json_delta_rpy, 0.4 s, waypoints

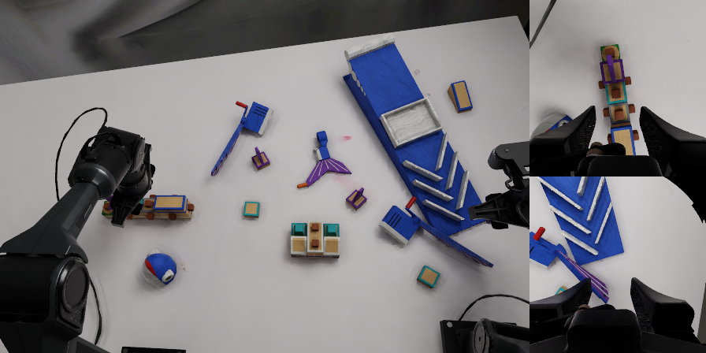R 203 -355 140, 16 -3 -99, -1 -100 3, 48. L 331 307 97, 6 27 -96, 96 -28 -2, 52. Camera -4 -1 843, 42 6 -91, -8 -99 -10

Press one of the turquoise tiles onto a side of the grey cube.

{"right": {"position": {"x": -0.1, "y": -0.1, "z": 0.0}, "rotation": {"roll": -0.1, "pitch": 0.0, "yaw": 0.1}}, "left": {"position": {"x": 1.0, "y": 10.4, "z": 29.3}, "rotation": {"roll": -0.4, "pitch": 3.9, "yaw": -28.3}, "grip": 0.54}}
